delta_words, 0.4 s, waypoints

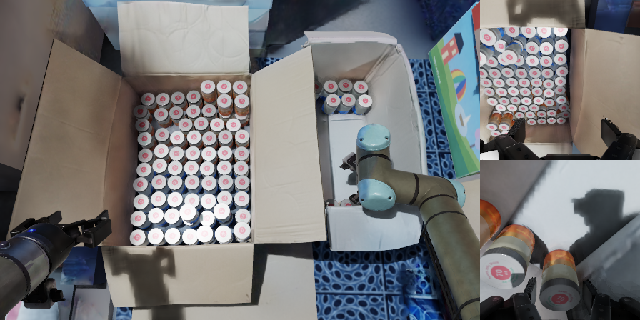R 394 996 148, 27 90 -35, 79 0 61, 56. L -309 632 68, 1 88 48, -100 1 1, 88. Camera 1073, 0 96 27, 100 1 0

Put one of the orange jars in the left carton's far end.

R right 2 down 5 near 2 tipaway 0 close 1
